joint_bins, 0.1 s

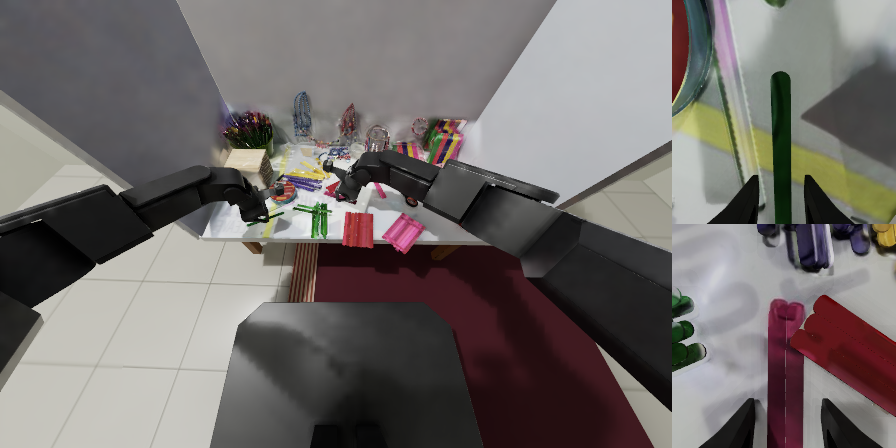R joints -54 12 73 -54 -48 27 49, 638 6 14, 17 39 -90, 93 -37 1, 36. L joints 46 -45 -69 77 51 -34 -60, 548 255 13, 7 -15 -99, -91 -40 -1, 25. Torso joints 280. Base. Camera 219 26 528, 51 0 -86, 0 -100 0

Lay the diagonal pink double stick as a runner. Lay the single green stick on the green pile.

128 128 128 128 128 128 128 69 128 128 128 127 129 127 127 41 128 128 128 128
